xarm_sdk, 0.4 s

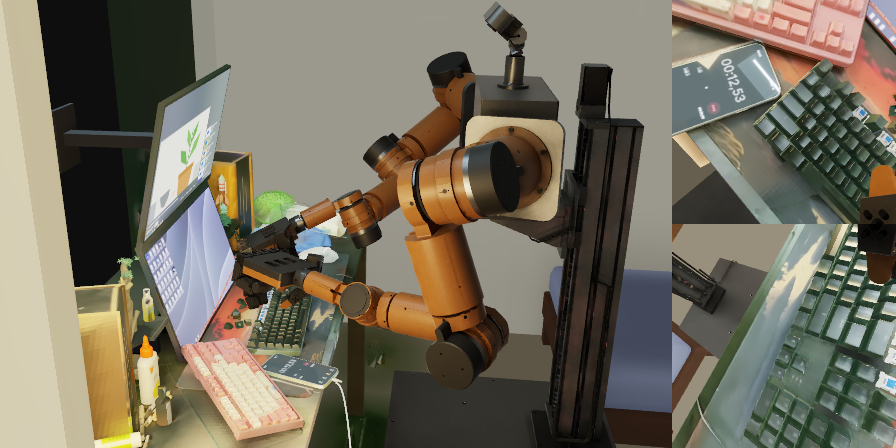R 488 57 53, -36 24 -90, -88 24 41, 57, tips -94 -74 149, -109 -132 154, -84 -149 151, -38 -90 41, -19 -109 34. L 461 181 81, 11 -16 -98, 99 5 10, 40, tips -96 76 147, -97 117 150, -73 133 147, -37 91 43, -18 109 35. Camera 83 1768 873, 13 -93 -34, -99 -14 0
right.set_servo_cartesian([487.7, 57.4, 53.2, 155.4, 7.0, -108.7])
right.set_gripper_position(320)
right.move_thumb(-94.2, -73.5, 149.2)
right.move_index(-108.5, -131.5, 154.5)
right.move_middle(-83.6, -148.5, 151.3)
right.move_ring(-37.6, -90.3, 41.2)
right.move_little(-19.1, -108.8, 33.9)
left.set_servo_cartesian([461.0, 181.0, 80.6, 174.1, 9.3, 92.0])
left.set_gripper_position(228)
left.move_thumb(-96.4, 76.3, 146.8)
left.move_index(-97.3, 117.3, 149.9)
left.move_middle(-72.5, 133.2, 146.8)
left.move_ring(-37.0, 90.8, 42.7)
left.move_little(-18.4, 109.1, 35.0)

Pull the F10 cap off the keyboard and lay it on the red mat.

right.set_servo_cartesian([487.6, 58.3, 48.8, 155.2, 7.2, -108.7])
right.set_gripper_position(315)
right.move_thumb(-94.1, -73.2, 149.5)
right.move_index(-108.9, -132.0, 154.8)
right.move_middle(-83.6, -148.6, 151.3)
right.move_ring(-37.5, -90.1, 41.5)
left.set_servo_cartesian([461.1, 181.1, 80.6, 174.1, 9.3, 92.0])
left.set_gripper_position(222)
left.move_thumb(-96.4, 76.4, 146.7)
left.move_index(-97.6, 117.6, 149.9)
left.move_middle(-72.8, 133.5, 146.8)
left.move_ring(-37.3, 91.0, 42.2)
left.move_little(-18.8, 109.3, 34.3)
